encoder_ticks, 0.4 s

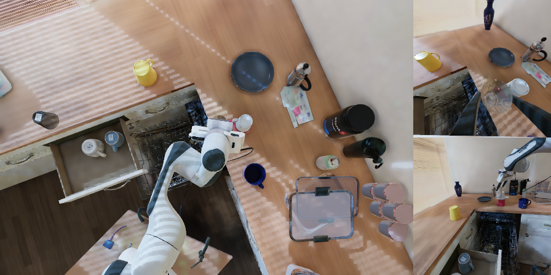R joints -8 -4 3 -119 11 144 18, 655 -35 226, 47 9 -88, 24 -97 2, 64. Camera 450 -66 1333, 12 5 -99, 38 -92 0
1962,2007,2081,696,2177,3686,2254,64

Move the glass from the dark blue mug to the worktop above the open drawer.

2183,2148,2081,827,2176,3688,2220,24
